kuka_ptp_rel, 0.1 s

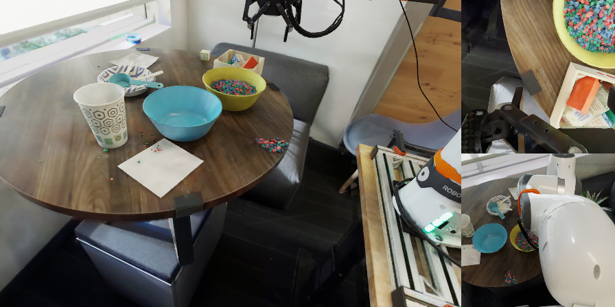R joints -9 2 -14 -116 2 114 52, 499 -207 153, -8 7 -99, 97 24 -6, 89. Camera 372 517 365, 19 -72 -67, -93 -34 10

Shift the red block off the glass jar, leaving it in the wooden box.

PTP_REL {A1 -0.16, A2 2.01, A3 -0.42, A4 2.67, A5 0.51, A6 -1.38, A7 4.93}
